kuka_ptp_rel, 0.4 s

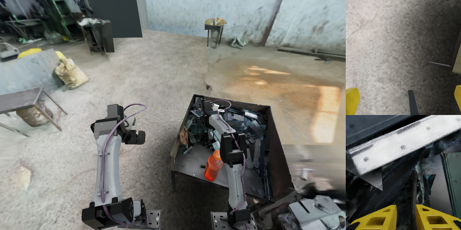R joints 10 134 115 -33 28 29, 595 -198 117, 63 -37 -68, -49 -87 2, 18. L joints 12 78 97 -84 5 10, 273 275 294, 44 1 -90, 2 -100 0, 94. Camera -104 42 845, 70 4 -71, 4 -100 -2

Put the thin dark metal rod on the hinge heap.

R: PTP_REL {A1 0.94, A2 -3.72, A3 -1.12, A4 -3.01, A5 0.35, A6 0.90}
R: GRIP(17.8)
